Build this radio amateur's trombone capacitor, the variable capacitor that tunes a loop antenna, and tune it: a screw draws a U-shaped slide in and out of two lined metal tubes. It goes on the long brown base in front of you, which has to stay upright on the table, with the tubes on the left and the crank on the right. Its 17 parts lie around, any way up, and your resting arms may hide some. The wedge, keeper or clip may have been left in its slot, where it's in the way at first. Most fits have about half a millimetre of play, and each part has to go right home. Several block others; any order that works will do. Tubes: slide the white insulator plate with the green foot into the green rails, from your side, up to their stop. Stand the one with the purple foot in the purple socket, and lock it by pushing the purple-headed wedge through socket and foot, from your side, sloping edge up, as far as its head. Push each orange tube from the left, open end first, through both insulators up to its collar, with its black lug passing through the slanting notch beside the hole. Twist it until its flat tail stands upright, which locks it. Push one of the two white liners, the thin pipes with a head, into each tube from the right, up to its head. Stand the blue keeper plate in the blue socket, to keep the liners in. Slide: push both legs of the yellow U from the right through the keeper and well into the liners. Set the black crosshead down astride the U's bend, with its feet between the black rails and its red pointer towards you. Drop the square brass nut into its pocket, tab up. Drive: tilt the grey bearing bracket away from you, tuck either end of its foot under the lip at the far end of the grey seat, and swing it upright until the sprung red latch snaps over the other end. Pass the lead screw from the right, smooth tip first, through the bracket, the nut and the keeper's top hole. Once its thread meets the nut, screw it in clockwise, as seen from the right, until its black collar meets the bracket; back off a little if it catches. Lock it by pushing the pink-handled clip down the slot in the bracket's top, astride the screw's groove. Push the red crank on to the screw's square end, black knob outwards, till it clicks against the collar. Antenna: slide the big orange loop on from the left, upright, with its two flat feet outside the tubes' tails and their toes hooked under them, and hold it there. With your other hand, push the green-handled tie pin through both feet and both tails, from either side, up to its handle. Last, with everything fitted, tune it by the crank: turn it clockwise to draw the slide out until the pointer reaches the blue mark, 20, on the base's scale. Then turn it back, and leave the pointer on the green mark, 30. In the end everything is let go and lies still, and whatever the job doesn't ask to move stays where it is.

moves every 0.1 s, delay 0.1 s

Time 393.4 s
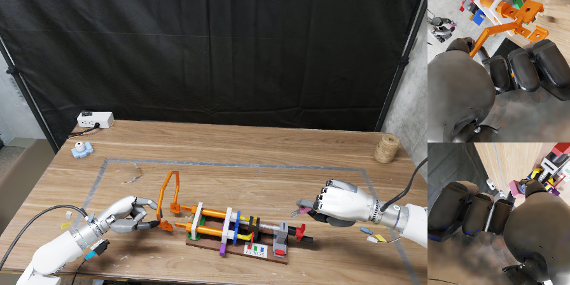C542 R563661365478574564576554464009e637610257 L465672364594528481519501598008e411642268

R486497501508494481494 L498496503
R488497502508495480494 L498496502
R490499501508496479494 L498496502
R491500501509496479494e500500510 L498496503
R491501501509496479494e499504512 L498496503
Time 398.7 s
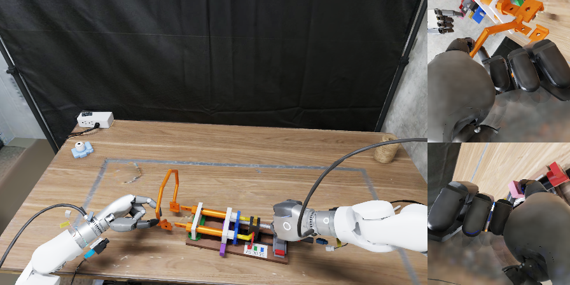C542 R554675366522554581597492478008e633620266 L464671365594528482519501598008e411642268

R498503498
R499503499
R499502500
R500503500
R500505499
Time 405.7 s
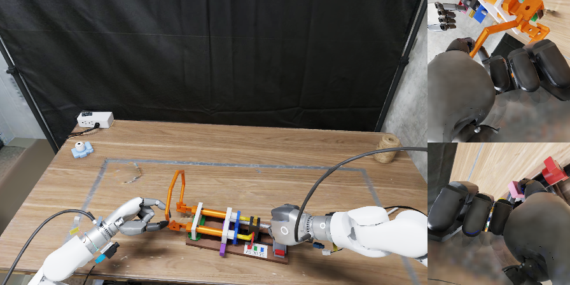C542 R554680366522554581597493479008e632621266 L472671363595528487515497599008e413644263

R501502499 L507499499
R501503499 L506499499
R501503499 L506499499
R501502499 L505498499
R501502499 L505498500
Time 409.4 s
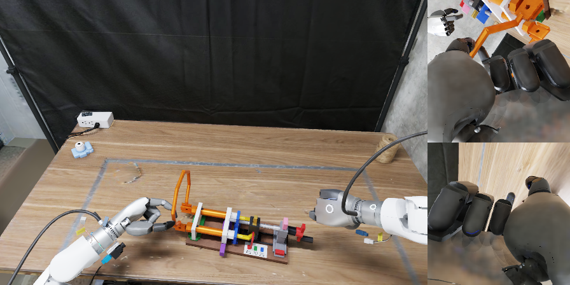C542 R587672368541566563584499446028e634618254 L475670362595528487515497599008e413644261

R534507514498511504500
R521502511499507503500
R522502511499507503505
R527504513498509503505
R534508515498510503500
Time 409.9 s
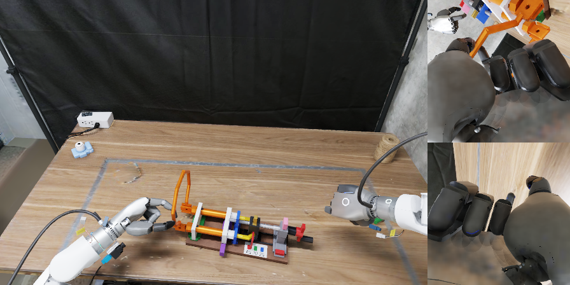C542 R600676373546571553575501434032e633619254 L475670362595528487515497599008e413644261

R534510515498510503500
R533512515498510503500
R529510513498509503500
R527513513498508503500
R527517513498508503500
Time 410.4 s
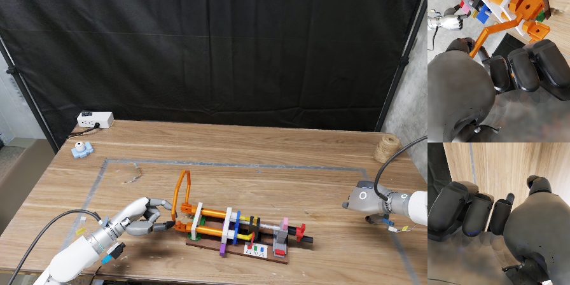C542 R616682378550575542564501423032e633619258 L475670362595528487515497599008e413644261

R527519512498508503500
R520514510499506502500
R516512509499505501500
R512511508499504502500
R511510507500504502500
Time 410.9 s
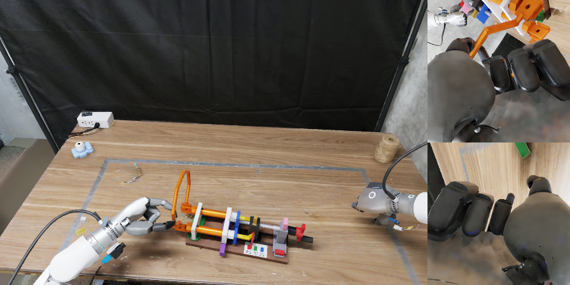C542 R625690381552578535556500417032e633621262 L475670362595528487515497599008e413644261

R509508506500503501500
R507506505500502501500
R505505505500502501500
R505503505
R504503505501502501500
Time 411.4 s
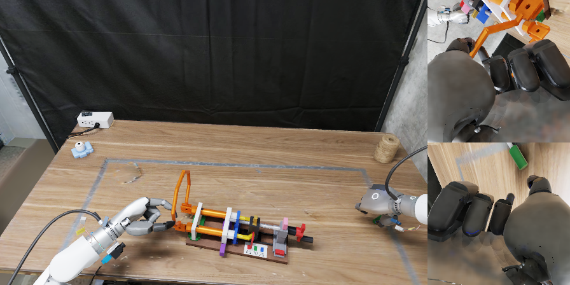C542 R630694383552579531552500415032e632622264 L475670362595528487515497599008e413644261

R504503504
R504504504500502501500
R502502503
R501499503
R499498502
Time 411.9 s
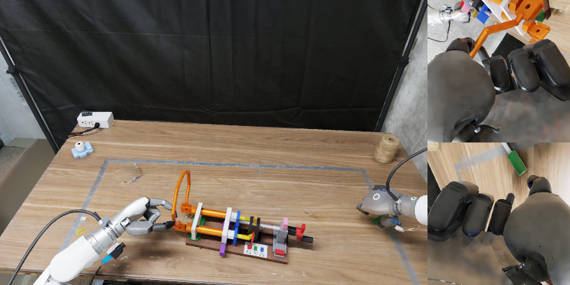C542 R631696383552580530550500413032e632622266 L475670362595528487515497599008e413644261

R499498502
R499498502
R499498502
R499498502
R500498502
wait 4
R506508502
R512515504
R514517504
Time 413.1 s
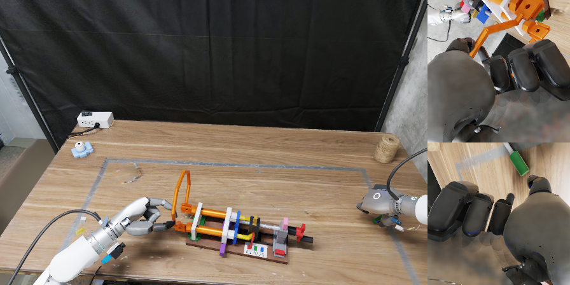C542 R633697384552580531550501413032e632622266 L475670362595528487515497599008e413644261

R509511503
R506508503
R505508503
R505508503
R504507503
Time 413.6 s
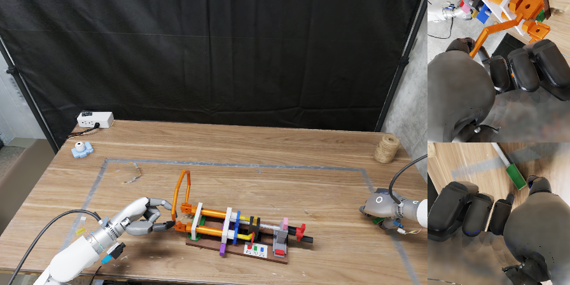C542 R637703386552580530550500413033e631623270 L475670362595528487515497599008e413644261

R504506503
R503505503500500500493
R503505502500500500493
R501504502500500500487
R501503500500500500491
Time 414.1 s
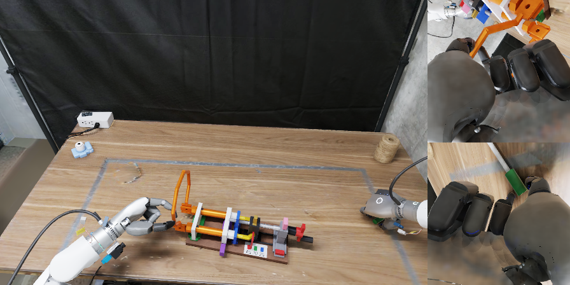C542 R639705387552580530550500413022e631624272 L475670362595528487515497599008e413644261

R500503500500500500494
R500502500
R500502499500500500493
R500501499500500500495
hold
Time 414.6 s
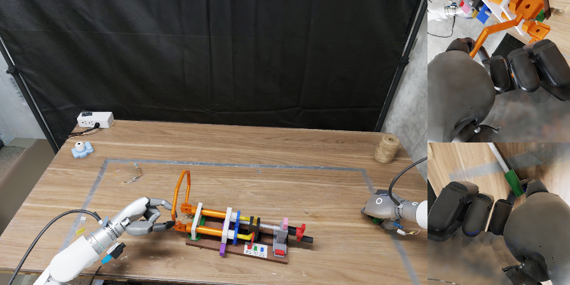C542 R639706387552580530550500413013e630624272 L475670362595528487515497599008e413644261

hold
hold
R500501499500500500490
R500501499500500500490
R500501499500500500490
hold
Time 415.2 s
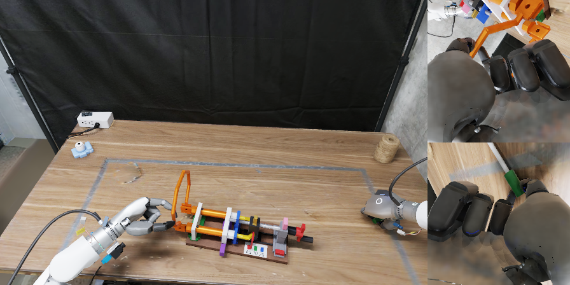C542 R639706387552580531550501413013e631623271 L475670362595528487515497599008e413644261

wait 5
R499486499
R499471499
R489462495502497501490
R481461490503495502490
R474472482503494503490
R474479482503494503490
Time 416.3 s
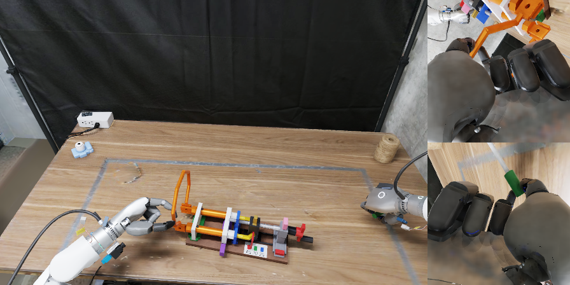C542 R631692383548581535554504416013e633620265 L475670362595528487515497599008e413644261

R473481482503494504490
R480486488502496503490
R481486488502496503490
R477484486503495503490
R471481483503494504490
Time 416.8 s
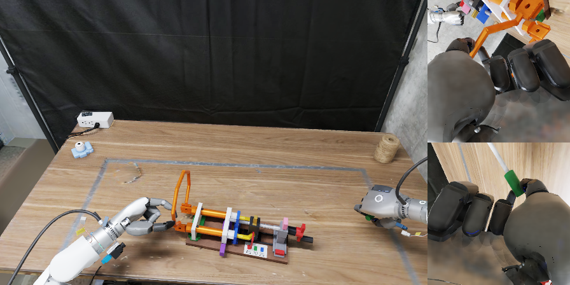C542 R619685376540582542561511421013e633619256 L475670362595528487515497599008e413644261

R480486488502496503490e501496487
R481486489503495503490e501496487
R477484486503495503490
R471481483503494504490
R480486488502496502490
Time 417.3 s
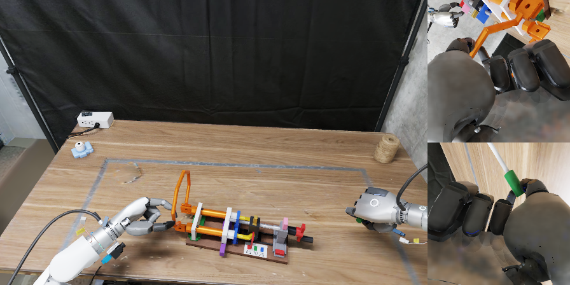C542 R607678369531582548567518427013e632619248 L475670362595528487515497599008e413644261

R480486489502496502490
R476483487503495503490
R471482483503494504490
R480487488503496503490
R479488489503495503490
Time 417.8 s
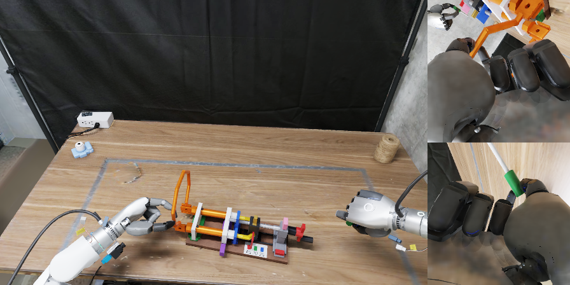C542 R597672363524581553571523433013e631620242 L475670362595528487515497599008e413644261

R474488487503495504490
R467486484503494504490
R478491489502496503490
R477493491502496503490
R472493489502495503490
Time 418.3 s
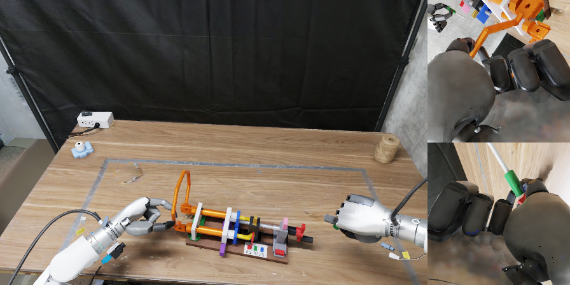C542 R584668357515580558574530440013e628622237 L475670362595528487515497599008e413644261

R464492486503493504490
R476496491502496503490
R476499492502497503490
R470499491502496503490
R460499487502494504490
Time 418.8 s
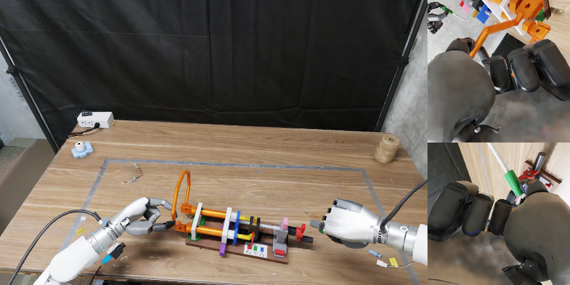C542 R570666352507578562577536447013e626624235 L475670362595528487515497599008e413644261

R472499491502495503490
R473500491502496503490
R469501491502496503490
R460501487502494505490
R472500491502495504490
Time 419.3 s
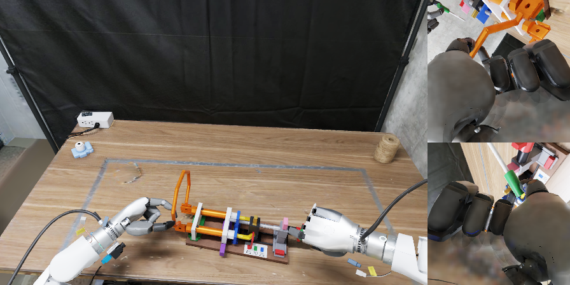C542 R557667348499576565579540454013e623627233 L475670362595528487515497599008e413644261

R473499492502496503490
R468499492503496503490
R460500489503494504490
R471499492502496504490
R472499492501496504490
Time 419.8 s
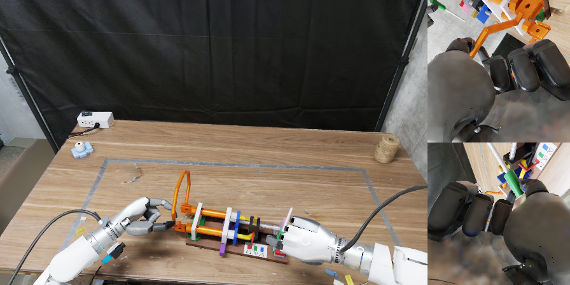C542 R541668344490573568580546462013e620631233 L475670362595528487515497599008e413644261

R468499491502495503490
R461500488503494504490
R472498492502496504490
R472501493501496504490
R468503494502496503490
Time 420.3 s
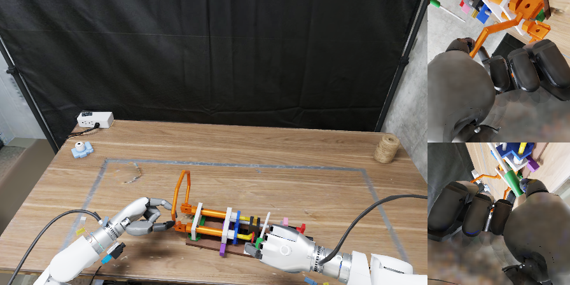C542 R529669340482570569580551469013e617634234 L475670362595528487515497599008e413644261

R461504491502495504490
R472501493501496503490
R473503495501497503490
R469508496502497502490
R464509493501496503490
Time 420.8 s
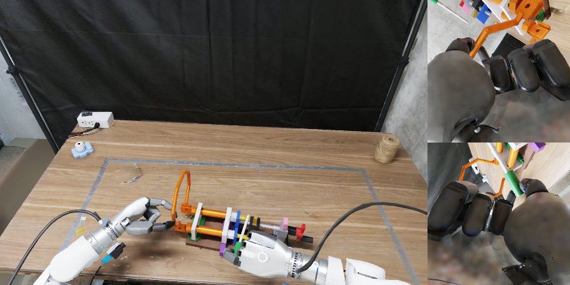C542 R513673338476567570580554475013e612640237 L475670362595528487515497599008e413644261

R473504495501497503490
R478504498501498503490
R480506499
R481506498500498502490
R484504499e497505508
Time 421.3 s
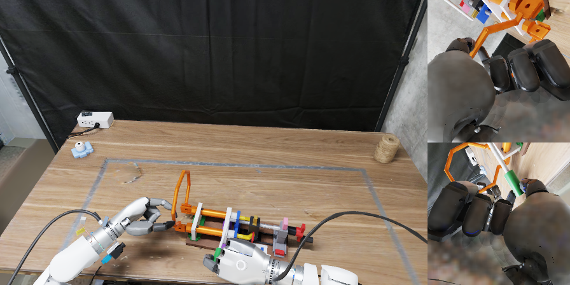C542 R502677336471566570579557479013e608644239 L475670362595528487515497599008e413644261

R488503501
R491503500501499500490
R492504500
R492502500
R492501500501499501490
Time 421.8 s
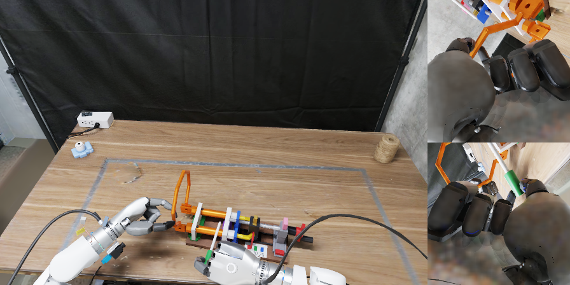C542 R498679336470565570579557480013e606646241 L475670362595528487515497599008e413644261

R492501500
R495501501
R497499501
R499499502
R499498501
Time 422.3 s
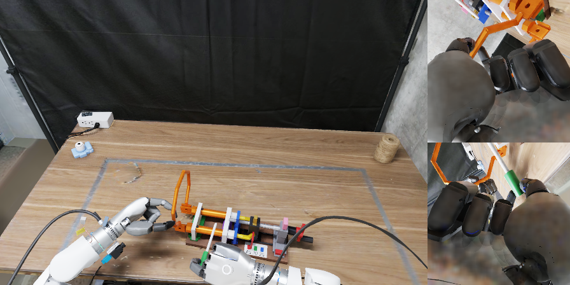C542 R496679336469565570579558481013e606646242 L475670362595528487515497599008e413644261

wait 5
Re512495510
Re523490519
R501503499e527486524
R500504498e526485525
R500504498e524484526
R501503498e522483527
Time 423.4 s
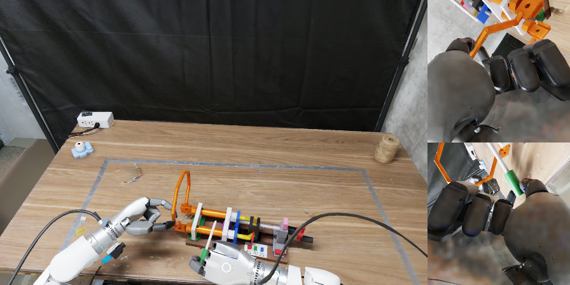C542 R496678337469564570578559481013e616640252 L475670362595528487515497599008e413644261

R501503498e520483528
R500502498e518482530
R500503498e516482531
R500503498e514481532
R500503498e512481532
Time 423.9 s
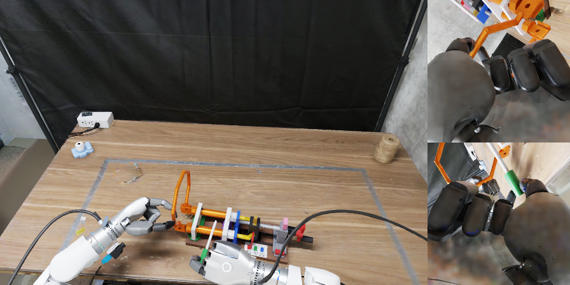C542 R496678337469564570578559481013e625633264 L475670362595528487515497599008e413644261

R500502497e509484526
R500502497
R501502498
hold
hold
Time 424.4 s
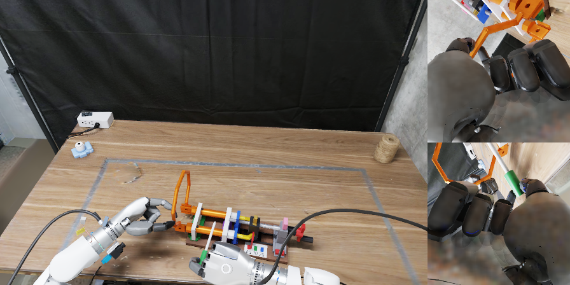C542 R496679336469564570579558482013e627630272 L475670362595528487515497599008e413644261

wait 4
R486506500500499501490
R472512499501498502490
R464516497501497502490
R475512497
R476511498500498502490
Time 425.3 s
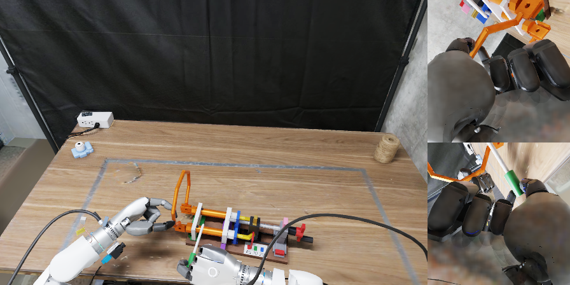C542 R485683336466563570578560484013e620637274 L475670362595528487515497599008e413644261

R474513499501498502490
R473513497
R477511497500498501490
R486506498
R491507501
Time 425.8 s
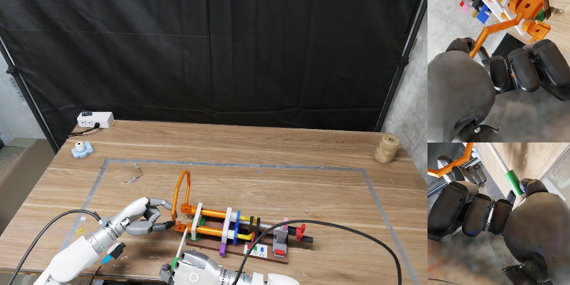C542 R475689336463561570578562487013e612644275 L475670362595528487515497599008e413644261

R492508502
R492509502501499501490
R493508501
R494507501
R494506501
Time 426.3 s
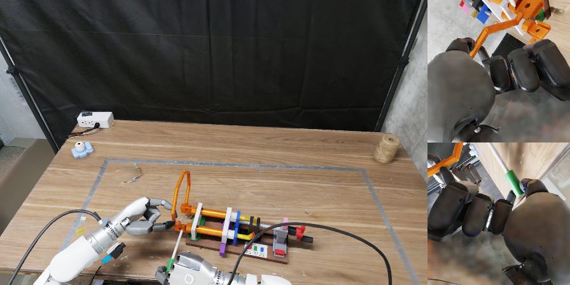C542 R473693337462561570577562488013e608646276 L475670362595528487515497599008e413644261

R494505502
R495505502500499500490
R496503501
R498501500
R498500499
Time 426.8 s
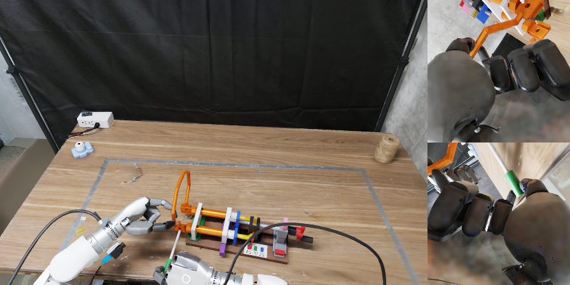C542 R471694338462560570577562488013e606647277 L475670362595528487515497599008e413644261

hold
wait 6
R500500500 L500501499
R501500501 L501501499502500500495
R501500502 L501501498
R501500503499499500490 L500501499502500500495
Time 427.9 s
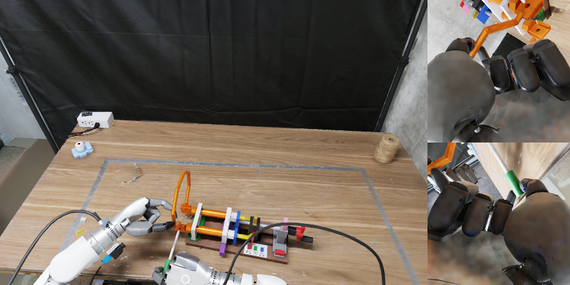C542 R471694338461560570577563489013e606647277 L475670362595528487515496599008e413644261

R501500503 L500501499502500500495
R502500505 L500501499502500499495
R502500504
R502500502
R501500502
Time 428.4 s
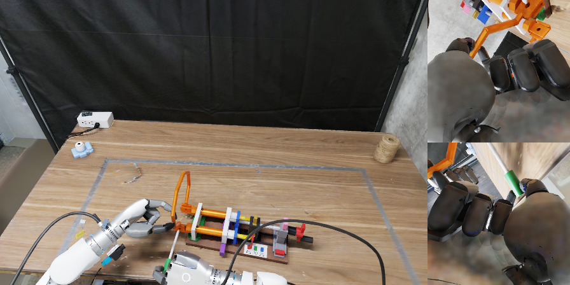C542 R471694338460561569577562489013e606647278 L475670361595528488515493599008e414645262

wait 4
R502500501
R502500501
R502500501 L500500500501500500495
R502500501
R502500503
R502500505
R501500507
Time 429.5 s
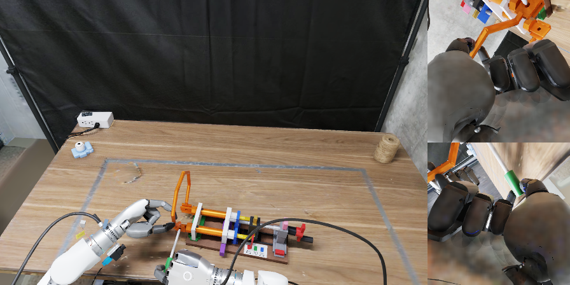C542 R472694340460561569577563489013e606647279 L475670362595528488515492599008e415645262

R502501507
R501500507
R501500507
R501500508
R501500508
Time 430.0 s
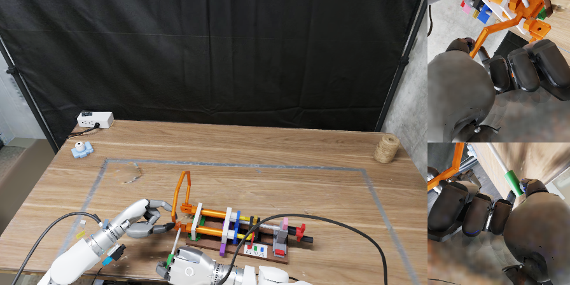C542 R472695342460561568577562489013e606646280 L475670361595528488515492599008e415645262

R501499508
R501499508
R501500506
R500500504
R500500502
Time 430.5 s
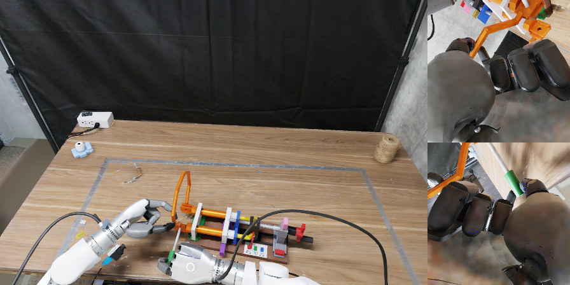C542 R473695344460561568577562489013e606646282 L475670361595528488515492599008e415645262

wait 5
R500499508
R501499514 L501500500501499500495
R503499518
R503499518
R502499518
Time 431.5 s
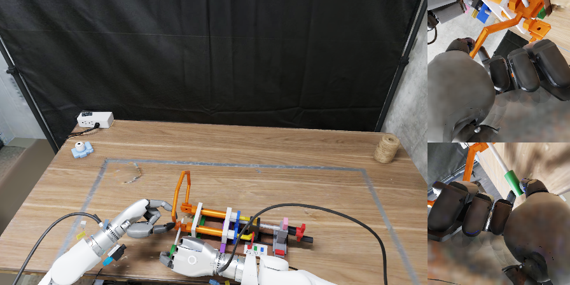C542 R474694350461561569577562489013e605646284 L476671362595528489514491599008e415645262

R502499518
R502499514
R501499510
R501499508
R501499507
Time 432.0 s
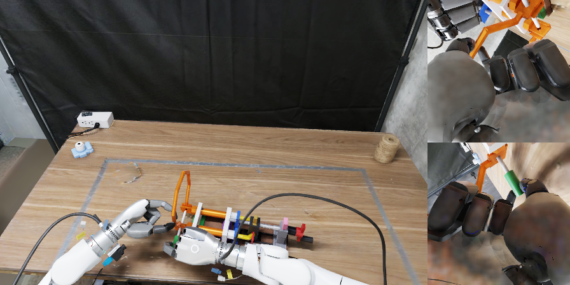C542 R475694356461561569577562489013e605645287 L476670362595528489514491599008e415645262

R501499507
R501499508
R501499508
R501500508
R502500510
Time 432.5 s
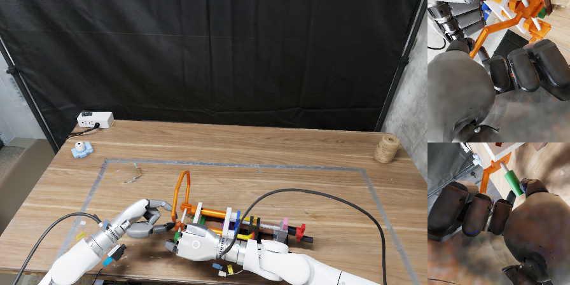C542 R476695359460561568577562489013e604645289 L475670362595528489514491599008e415645262

R502499510
R501499507
R501499504
hold
hold
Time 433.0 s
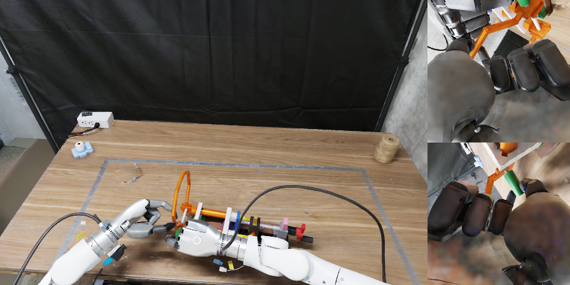C542 R476694362461561569577562489013e603645290 L476670362595528489514491599008e415645262

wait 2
L500500500500500500514
L500500500500500500508
R500499502 L500500499500500500519
R501499503 L500501499500500500514
R501499504 L499501499500500500509
R501499505 L498500500
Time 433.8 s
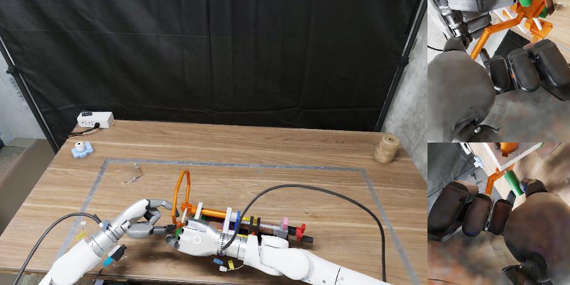C542 R476694362460561568577562489013e603645290 L476670361595528489514491599024e415645262

R501499505 L486498502
R501499505 L478496502
R501499505 L476496503
R501499504 L486498503
R501499504 L489499503
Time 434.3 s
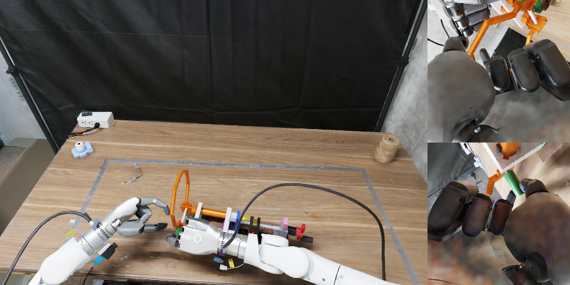C542 R476695363460561568577562489013e603644291 L469668362596527489514491599025e413644263

R501499504 L488498502
R501499504 L488498502
R501499504 L490499502
R501499504 L491498502
R501499503 L490498502
